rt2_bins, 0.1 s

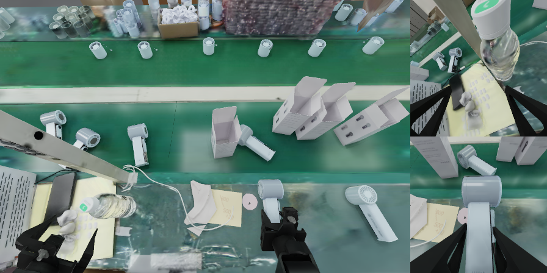R 394 -293 73, 71 1 -71, 0 -100 -2, 43. L 367 229 151, 78 -1 -62, -33 -85 -41, 99. Camera 403 -108 643, 39 1 -92, 0 -100 -2

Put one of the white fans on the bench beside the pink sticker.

0 127 117 128 129 128 127 255 128 128 128 128 128 128 2
